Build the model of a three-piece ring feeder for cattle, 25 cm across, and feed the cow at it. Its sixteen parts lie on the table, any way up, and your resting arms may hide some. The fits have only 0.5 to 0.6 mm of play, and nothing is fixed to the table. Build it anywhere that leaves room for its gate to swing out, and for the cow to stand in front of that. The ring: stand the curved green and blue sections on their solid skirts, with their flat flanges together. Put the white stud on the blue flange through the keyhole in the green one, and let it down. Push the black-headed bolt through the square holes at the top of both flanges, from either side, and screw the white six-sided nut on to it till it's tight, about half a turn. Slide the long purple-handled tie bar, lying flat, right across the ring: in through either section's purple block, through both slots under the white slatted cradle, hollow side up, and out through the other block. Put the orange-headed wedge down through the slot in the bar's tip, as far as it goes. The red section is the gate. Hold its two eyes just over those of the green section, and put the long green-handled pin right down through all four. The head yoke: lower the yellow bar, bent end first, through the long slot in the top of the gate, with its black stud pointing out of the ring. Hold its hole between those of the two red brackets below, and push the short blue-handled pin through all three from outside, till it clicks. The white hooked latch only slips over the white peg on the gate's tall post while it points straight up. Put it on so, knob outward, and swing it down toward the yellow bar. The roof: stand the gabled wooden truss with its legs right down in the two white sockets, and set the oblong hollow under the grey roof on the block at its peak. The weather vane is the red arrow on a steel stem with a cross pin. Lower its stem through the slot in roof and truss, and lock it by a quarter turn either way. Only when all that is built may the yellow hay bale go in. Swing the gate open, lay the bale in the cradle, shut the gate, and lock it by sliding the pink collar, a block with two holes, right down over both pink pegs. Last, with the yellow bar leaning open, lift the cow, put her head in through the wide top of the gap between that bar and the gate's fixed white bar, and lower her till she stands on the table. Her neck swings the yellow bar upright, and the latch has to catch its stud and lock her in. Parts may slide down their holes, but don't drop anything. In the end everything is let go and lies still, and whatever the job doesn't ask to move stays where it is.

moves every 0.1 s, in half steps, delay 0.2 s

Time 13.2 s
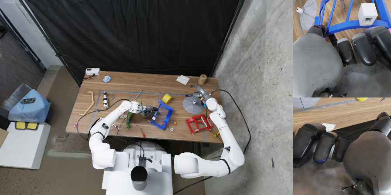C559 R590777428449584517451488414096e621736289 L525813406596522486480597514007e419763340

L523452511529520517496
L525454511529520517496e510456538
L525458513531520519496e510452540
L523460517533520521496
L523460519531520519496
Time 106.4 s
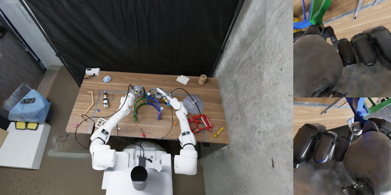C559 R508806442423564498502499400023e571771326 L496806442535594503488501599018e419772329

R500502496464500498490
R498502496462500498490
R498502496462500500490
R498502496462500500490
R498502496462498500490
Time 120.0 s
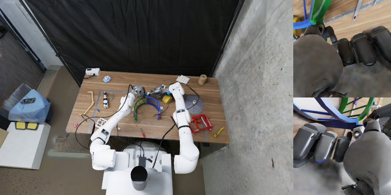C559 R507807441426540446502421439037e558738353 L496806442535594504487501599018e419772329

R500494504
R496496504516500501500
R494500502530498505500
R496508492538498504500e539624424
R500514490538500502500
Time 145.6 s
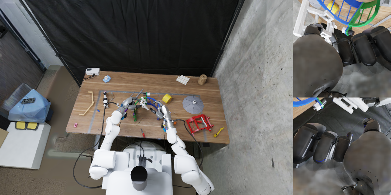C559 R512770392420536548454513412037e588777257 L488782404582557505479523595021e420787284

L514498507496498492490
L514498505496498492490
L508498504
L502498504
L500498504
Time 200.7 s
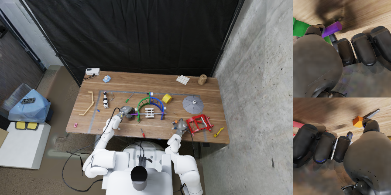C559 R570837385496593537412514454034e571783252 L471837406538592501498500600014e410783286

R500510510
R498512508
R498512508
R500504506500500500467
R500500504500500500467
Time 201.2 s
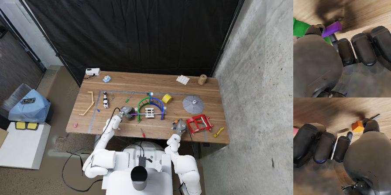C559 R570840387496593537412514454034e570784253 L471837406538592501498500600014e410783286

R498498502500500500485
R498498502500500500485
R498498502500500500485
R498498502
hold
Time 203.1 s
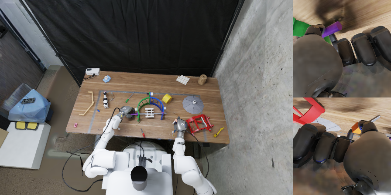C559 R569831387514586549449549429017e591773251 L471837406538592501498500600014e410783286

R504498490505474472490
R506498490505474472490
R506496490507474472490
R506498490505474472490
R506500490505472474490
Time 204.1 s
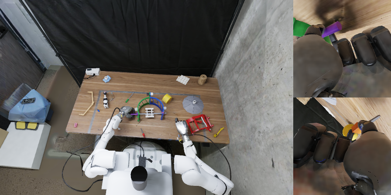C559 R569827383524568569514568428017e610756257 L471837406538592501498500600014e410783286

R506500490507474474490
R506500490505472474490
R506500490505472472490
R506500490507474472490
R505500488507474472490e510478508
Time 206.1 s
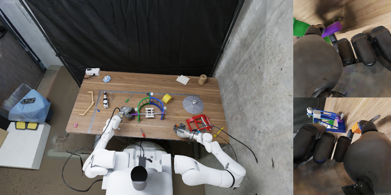C559 R570830375492535593599513504017e620740270 L471837406538592501498500600014e410783286

R502506506504490492490
R504506508502496496490
R504516502500498496490e492524492
R502518498e490528490
R502510502502500500490
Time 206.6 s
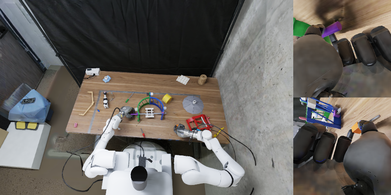C559 R570834374486535593599503514017e619742270 L471837406538592501498500600014e410783286

R502504504
hold
hold
hold
hold
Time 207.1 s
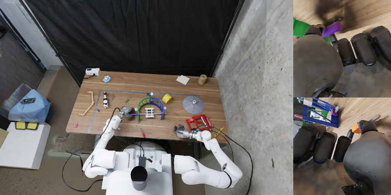C559 R570835375486534593599503514017e618746269 L471837406538592501498500600014e410783286

R502506500498498498490
R504512498496498496490
R504510500
R502510500
R502512500
R500508498500500500519
R500502500500500500519
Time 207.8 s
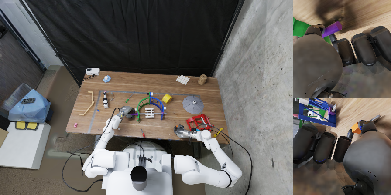C559 R570838375486536592599501515017e618746270 L471837406538592501498500600014e410783286

R500500500500500500514
hold
hold
hold
hold
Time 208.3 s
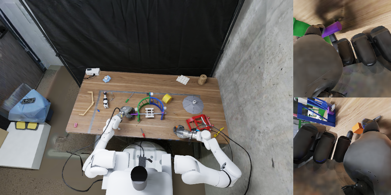C559 R570838375486536592599501515031e618745269 L471837406538592501498500600014e410783286

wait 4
R502474490
R503446480
R502428492498510502500
R498428504496522502500e504466452
R495442514494528502500e493498444
R495448524494534506500
R493454532496536506500
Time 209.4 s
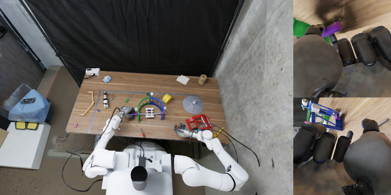C559 R571825374498539592600503501031e620737264 L471837406538592501498500600014e410783286

R489460531494534504500
R487466527494534504500
R485466527496534504500e492522492
R481468527496534506500e490528498
R475470527494534506500
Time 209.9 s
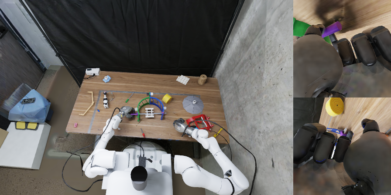C559 R570817381527545585594506467031e619740259 L471837406538592501498500600014e410783286

R469474523494534504500
R463478520496534504500
R457486514496532506500
R452492510494532508500
R454500502494534508500
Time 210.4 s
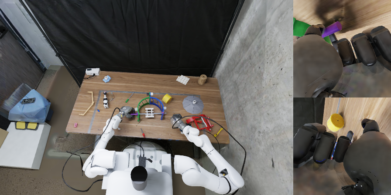C559 R565813386551551569578506438031e616748262 L471837406538592501498500600014e410783286

R454504496494534506500
R457514486494532508500
R463516484494532508500
R473522477494534508500
R475524475494534508500
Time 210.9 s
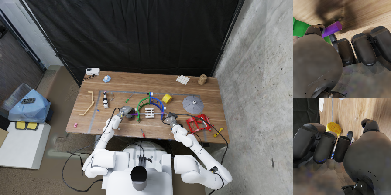C559 R559816384568557547554505416031e607763267 L471837406538592501498500600014e410783286

R479530471492536508500
R483532471492536508500
R487536471494532506500
R491534472494526506500
R493528478494518504500
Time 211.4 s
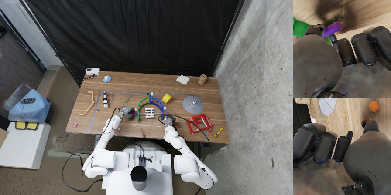C559 R557822377576562521525502403031e593776266 L471837406538592501498500600014e410783286

R504522490498510502500
R510518496e483506483
R514516497e485504481
R514516495
R514514497498504500500
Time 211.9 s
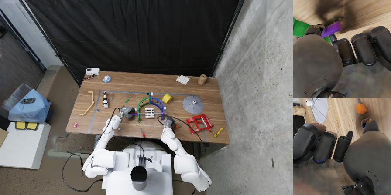C559 R557828374576564514517501401031e586780264 L471837406538592501498500600014e410783286

R512512497
R512512497
R510508500e489502486
R508506498e487504489
R504502498
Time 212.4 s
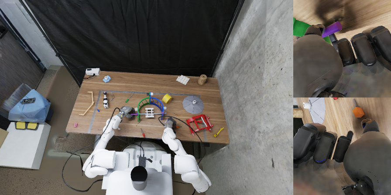C559 R559831374576564512516500401031e585780262 L471837406538592501498500600014e410783286

R504500500
hold
hold
hold
hold
hold
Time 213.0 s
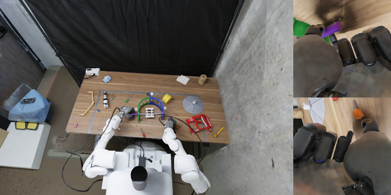C559 R560831374576564512515500401031e584780260 L471837406538592501498500600014e410783286

R512514501500502500500
R526524503502504500500
R532528503
R530524503
R524518503
R520514501
R516512501
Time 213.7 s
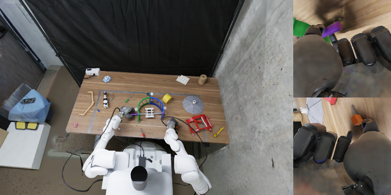C559 R565836375576564511514501401031e585780259 L471837406538592501498500600014e410783286

R514510501
R512508501
R512508501
R512510501
R512508501
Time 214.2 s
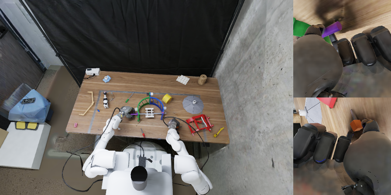C559 R568839375576564511514501401031e586779259 L471837406538592501498500600014e410783286

R508504502500502500467
R504500500500502500467
R502498500500500500492
R500498502500500500492
R500498502500500500492
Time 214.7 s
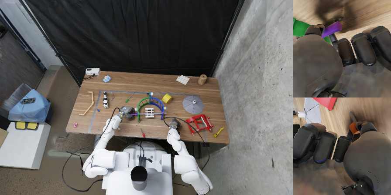C559 R570840375576564511513501401011e587779259 L471837406538592501498500600014e410783286

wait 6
R496474506
R492450510500500504492
R485446529501502518492
R484460537501502530492
R490468539502504534492
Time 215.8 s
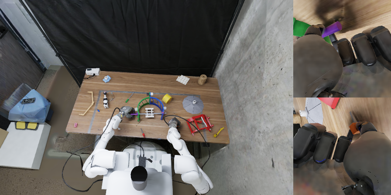C559 R567834377572569509513500401011e587779261 L471837406538592501498500600014e410783286

R494474536500504534492
R496478534498504534492
R497482532498504534492
R499484530500506534492
R499486528500506534492
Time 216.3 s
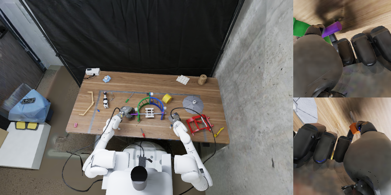C559 R561829384546589506512501401011e588779266 L471837406538592501498500600014e410783286

R497490526498504534492
R497490528498504534492
R499490528498506534492
R499490526498506536492
R497492526498504536492
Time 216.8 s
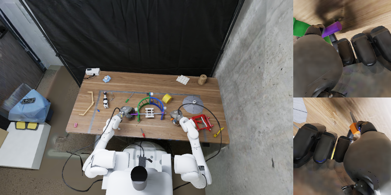C559 R558826390515599503509502400011e588780271 L471837406538592501498500600014e410783286

R499494526496504534492
R497494526496504534492
R495492528498504536492
R493492528498506536492e505498528
R493494528496506536492e505498530
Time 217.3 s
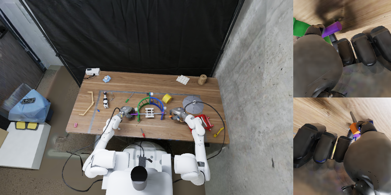C559 R554823396482598500507501400011e588781277 L471837406538592501498500600014e410783286

R491498526496504534492
R489498527496502534492
R485496529496502534492
R483496531496504534492
R483498529497504528492
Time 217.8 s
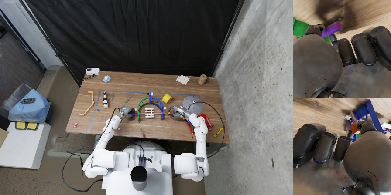C559 R551820402452588498504500400011e587781285 L471837406538592501498500600014e410783286

R485500525497502520492
R489500521499500516492
R495500512498500508492
R496508506
R494512506500502502492
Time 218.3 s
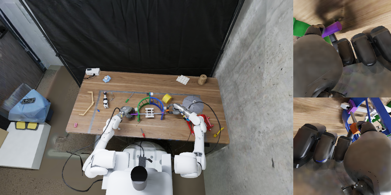C559 R548820407438578497503499400011e585781292 L471837406538592501498500600014e410783286

R494516506
R494516506498500502492
R496514506
R496508504
R498506502
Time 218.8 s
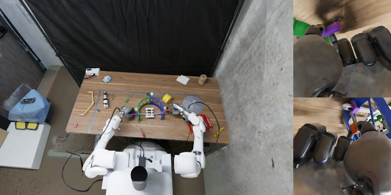C559 R547822409437578497503498400011e584781294 L471837406538592501498500600014e410783286

hold
hold
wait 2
R498502500502498502492
R496504500504496502492
R498504500
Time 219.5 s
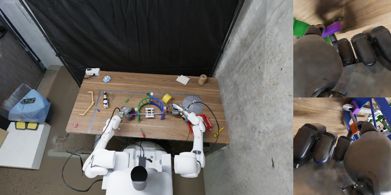C559 R547823409437577497503499400011e584781295 L471837406538592501498500600014e410783286

hold
hold
hold
R500504500498500500492
R502510500496502500492
R500514500
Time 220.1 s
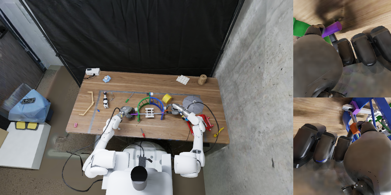C559 R546824409436577497504499400011e584781297 L471837406538592501498500600014e410783286

R498516498
R498514498
R498512500
R500508500
R500504500
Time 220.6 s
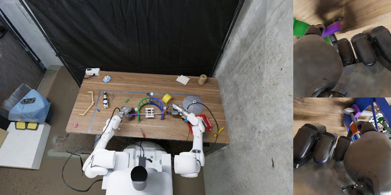C559 R546826409436577497503498400011e583781297 L471837406538592501498500600014e410783286

hold
hold
R500508500
R500514500
R498518500
R498516498
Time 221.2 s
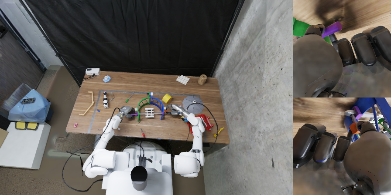C559 R546828409436577496503498400011e583780298 L471837406538592501498500600014e410783286

R500510498
R500510500
R500516500
R500514500
R500516498
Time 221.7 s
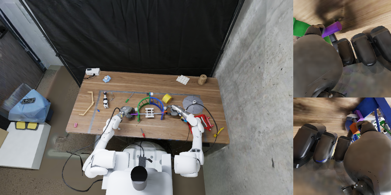C559 R545830409436577497503499400011e583780299 L471837406538592501498500600014e410783286

R498518498498502498492
R500516496
R500512494
R500512494
R500512494
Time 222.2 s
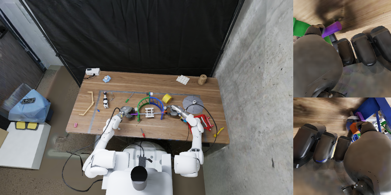C559 R545831410436577498503499400011e583780300 L471837406538592501497500600014e410783286

R500512494
R500512494
R500512494
R500512494
R500512494
R500510494
R500510494
R500512494
R500510494
R500512496
R500512496
R502514498
R502514500
R500516498
R500518496
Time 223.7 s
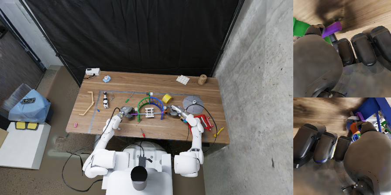C559 R545832410436577498503500400011e582780300 L471837406538592501497500600014e410783286

R500518494
R502518494
R502518494
R502518494
R502518494
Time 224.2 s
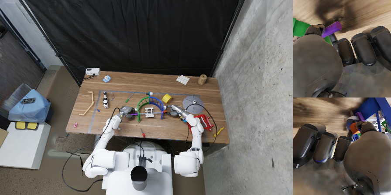C559 R545832411436577499503500400011e582780301 L471837406538592501497500600014e410783286

R502518492
R502518492
R502518492
R502518492
R502518492
R502518492
R502518492
R502518492
R502518492
R502518492
R500508498
R498498502
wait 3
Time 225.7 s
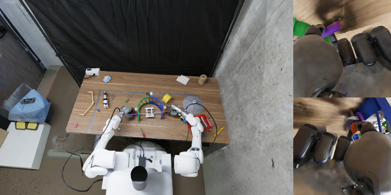C559 R545832411437577497503498400011e582780301 L471837406538592501497500600014e410783286

hold
R496500504500502502492 L496500510
R490500510 L491500518500502500490
R487500515500504500492 L487498527
R485500519 L483498531500504500490
R483500519500504500492 L483498533
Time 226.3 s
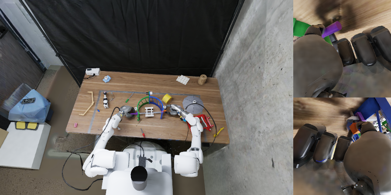C559 R544832413436577498501498400011e581780301 L470837408539592501498500600014e409783289

R483500519 L483498533500504500490
R485500519500504500492 L485498533500504500490
R485500519500504500492 L485498533502504502490
R483500519500504500492 L485498533502504502490
R485498517 L485498529
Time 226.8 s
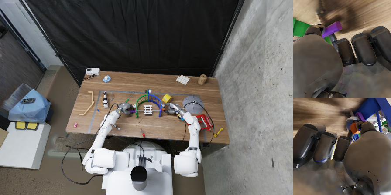C559 R541832417436577500497498400011e579781302 L467837415539592499502500600014e408781296

R488498511500502500492 L491498520500502500490
R490498508 L493498518
R490498508502502500492 L491498518500502500490
R490498508 L491498518
R492498506 L493498514
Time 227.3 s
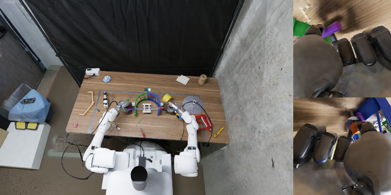C559 R538832420436577502495498400011e577782303 L465837420539592498504500600014e408780302

R492498506500502500492 L495498512502502500490
R492498508 L493498514
R492498508 L493498514
R496498506 L496498508
R498498504 L498498504
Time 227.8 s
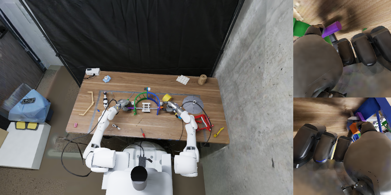C559 R537832421436577503493498400011e576782303 L463837423538592498506500600014e408779305

hold
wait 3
R500498500500500500527 L500498502500500500527
R500498500500500500527 L500498502500500500527
R500498500500500500519 L500500502500500500520
hold
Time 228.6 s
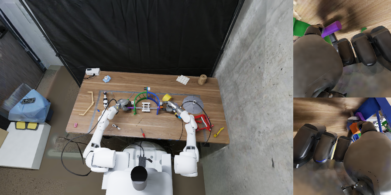C559 R537832422436577503493498400030e576782303 L463837423539592498506499600033e408779306

L498504498
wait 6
R514484499
R528466499
R544450502
R548446502
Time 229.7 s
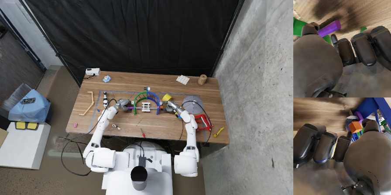C559 R539829421436577502494497400032e577782303 L463837423538592498506499600035e408779306

R532468501
R512490501
hold
hold
hold
